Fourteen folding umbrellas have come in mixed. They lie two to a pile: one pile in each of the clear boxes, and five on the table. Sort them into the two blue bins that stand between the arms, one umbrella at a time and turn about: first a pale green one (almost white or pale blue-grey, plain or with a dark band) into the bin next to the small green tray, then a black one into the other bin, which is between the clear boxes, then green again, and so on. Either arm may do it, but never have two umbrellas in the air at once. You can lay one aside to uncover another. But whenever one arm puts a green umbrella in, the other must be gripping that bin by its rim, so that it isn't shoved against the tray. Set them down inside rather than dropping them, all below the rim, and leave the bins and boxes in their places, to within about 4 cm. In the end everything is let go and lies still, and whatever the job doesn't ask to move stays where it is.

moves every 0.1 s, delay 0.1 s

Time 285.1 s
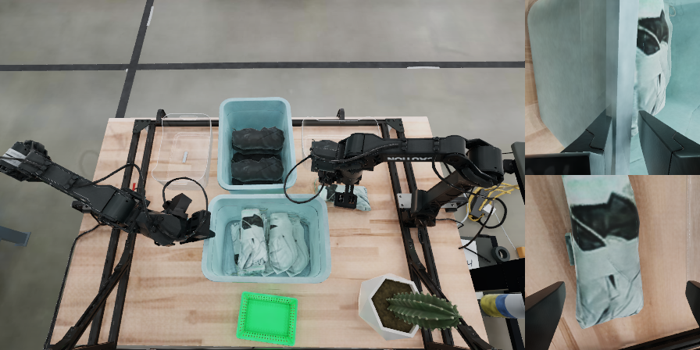C566 R560712335515598509520488597077 L462691293570572498572430500016

R501501500
hold
hold
R502501500
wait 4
R501515498500501499500
R501529496
R501528496
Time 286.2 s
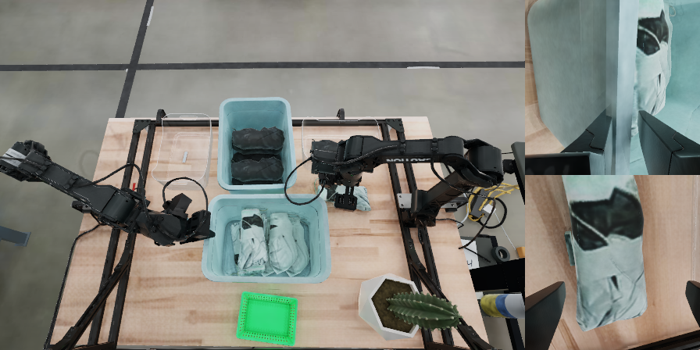C566 R560717334516598509521488597077 L462691293570572498572430500016

R501527499
R502532501
R502524501
R500514501
R502513500
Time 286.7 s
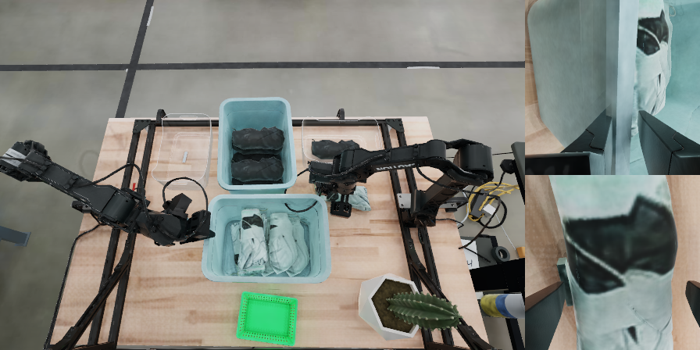C566 R561729334516598508522488597077 L462691293570572498572430500016

R501510500500500499460
R499503500500500500460
R499500500500500500460
R500500500500500500460
R499495499500500500460
